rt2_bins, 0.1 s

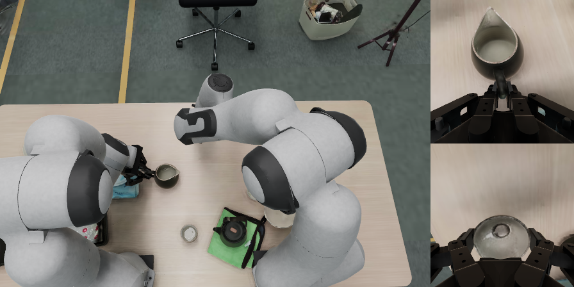R 476 3 87, 4 20 -98, -99 17 -1, 68. L 329 191 53, -4 -46 -89, -98 19 -5, 11. Camera -29 -23 1151, 39 -3 -92, -4 -100 1

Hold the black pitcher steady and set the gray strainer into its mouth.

0 128 128 128 128 128 128 172 128 128 128 128 128 128 255
